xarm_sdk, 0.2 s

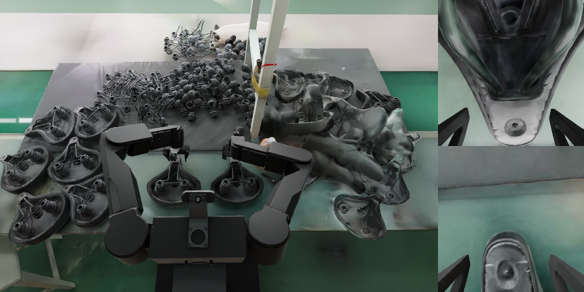R 454 -147 34, 7 1 -100, -7 -100 -1, 78. L 453 141 31, -35 2 -94, 3 100 1, 79. Camera -151 -47 1166, 51 -2 -86, -1 -100 1
right.set_servo_cartesian([454.3, -146.8, 34.3, -179.3, -3.8, -4.3])
right.set_gripper_position(666)
left.set_servo_cartesian([453.2, 141.0, 31.2, 179.3, -20.3, 178.3])
left.set_gripper_position(672)

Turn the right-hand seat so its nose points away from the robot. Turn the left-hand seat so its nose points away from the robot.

right.set_servo_cartesian([454.5, -146.4, 36.8, -179.6, -4.1, -3.8])
right.set_gripper_position(683)
left.set_servo_cartesian([454.3, 143.7, 34.9, 178.8, -20.0, 178.6])
left.set_gripper_position(682)
